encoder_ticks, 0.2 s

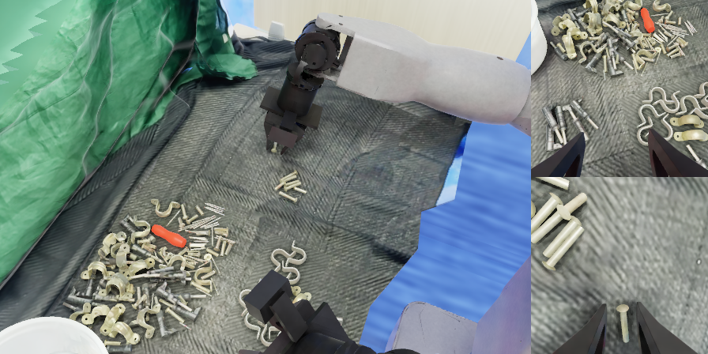R joints -4 -13 14 101 65 -6 86, 523 -126 18, 20 26 -95, 96 16 25, 24. L joints -35 47 -6 -134 47 34 -22, 378 240 113, 73 -20 -65, -27 -96 0, 49. Camera 282 434 684, 27 -57 -78, -91 -43 0
2001,1899,2208,3193,2790,1978,3021,24,1653,2587,1977,523,2577,2439,1794,49

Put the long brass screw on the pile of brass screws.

2003,1892,2212,3190,2785,1977,3005,18,1653,2587,1977,523,2577,2439,1794,50
